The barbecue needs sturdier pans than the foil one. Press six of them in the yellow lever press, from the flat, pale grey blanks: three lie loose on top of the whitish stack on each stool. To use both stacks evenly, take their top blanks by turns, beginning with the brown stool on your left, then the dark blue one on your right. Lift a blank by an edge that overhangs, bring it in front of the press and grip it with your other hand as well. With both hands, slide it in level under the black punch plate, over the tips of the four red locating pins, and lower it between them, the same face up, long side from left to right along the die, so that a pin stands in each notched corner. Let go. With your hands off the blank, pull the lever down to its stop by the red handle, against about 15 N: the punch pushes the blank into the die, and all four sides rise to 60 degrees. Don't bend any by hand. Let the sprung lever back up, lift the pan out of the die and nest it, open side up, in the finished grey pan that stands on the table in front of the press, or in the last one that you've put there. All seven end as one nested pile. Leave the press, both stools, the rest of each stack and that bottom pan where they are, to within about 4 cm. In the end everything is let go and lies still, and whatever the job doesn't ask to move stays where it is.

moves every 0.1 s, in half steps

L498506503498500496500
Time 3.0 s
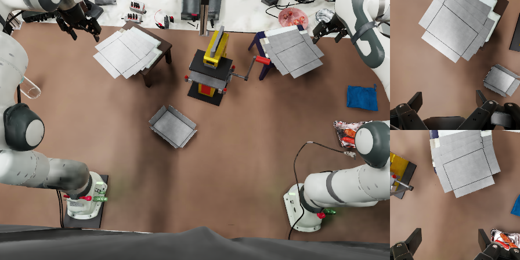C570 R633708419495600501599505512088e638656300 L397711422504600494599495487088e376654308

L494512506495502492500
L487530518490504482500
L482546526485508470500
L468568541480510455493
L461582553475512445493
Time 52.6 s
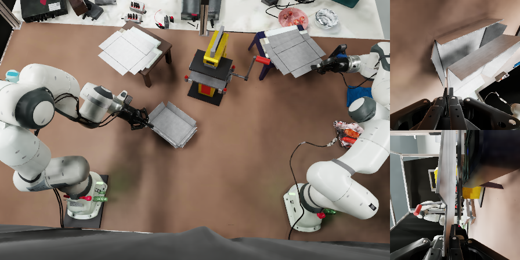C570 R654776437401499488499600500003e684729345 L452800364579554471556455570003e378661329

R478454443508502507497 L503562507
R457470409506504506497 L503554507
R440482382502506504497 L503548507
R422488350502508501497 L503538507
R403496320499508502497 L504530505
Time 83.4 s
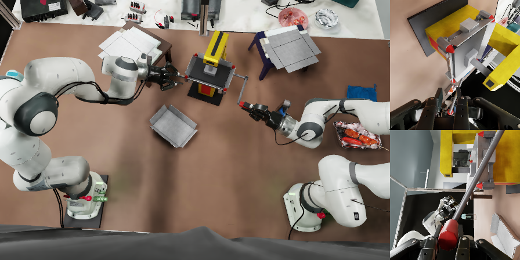C570 R560759377412495547497600504027e688677306 L490762410589546509527435571026e383660327

R528392578492514493490
R533402585491516495490
R537408597490518497490
R542412609492518498490
R545422618491520499490
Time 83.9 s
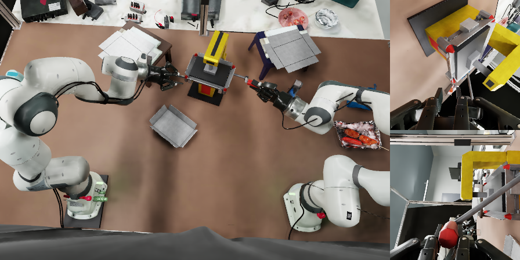C570 R566739395418498557499600503026e686671293 L490762410589546509527435571026e383660327

R548432625493520500490
R544450613493516500490
R541462602494514499490
R533474581495512501490
R528480566495510501490
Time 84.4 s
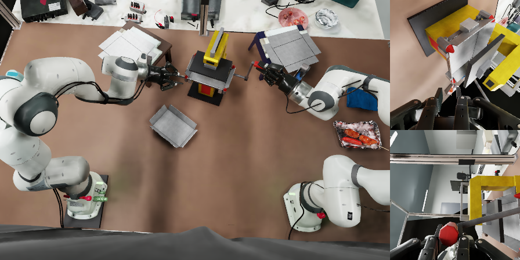C570 R572731411422499563500600502026e683669294 L490762410589546509527435571026e383660327

R520486547495508501490 L507506504
R518490536495506501490 L512512507497500501500
R515492530495504501490 L523524516495500501495
R514494527495504501490 L535534523493500503495
R512494526495504501527 L540544531492500505493
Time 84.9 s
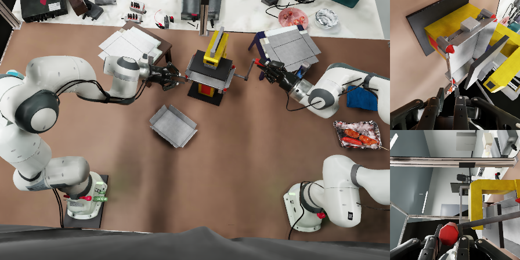C570 R573731413423499564500600502026e683669295 L493764410589545508526436572021e383662330

R513494524495504501527 L542552535491500507500
R519494519495504501526 L536548533491500507500
R525498508495504501519 L531540530491500507500
R540502484496502500509 L521528524494500506500
R552502461 L512518519496498507500
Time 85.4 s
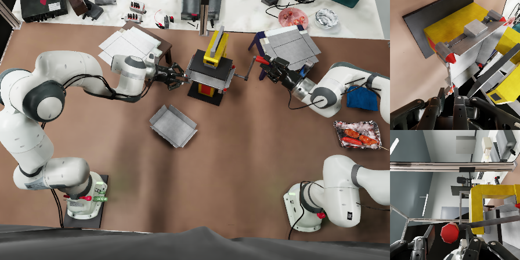C570 R578730415425499566500600501052e684670293 L498769414589545505527438574018e384667339

R549500434 L508512514498498508500
R544498415 L505510510498498508500
R525496405 L505510508498500508500
R509496403 L503510507498500508500
R497496419 L503508507499500506500
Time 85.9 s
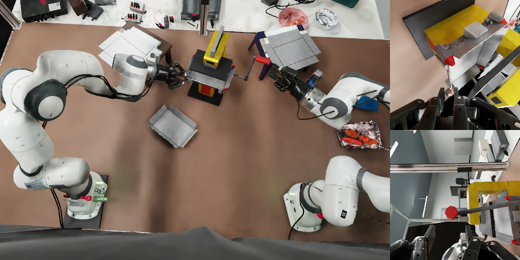C570 R584730402426499567499600499051e692674281 L498770415588547505528440575018e384668340

R494498436 L501506505
R494498459 L501504503
R496500476
R497502486
R499504490
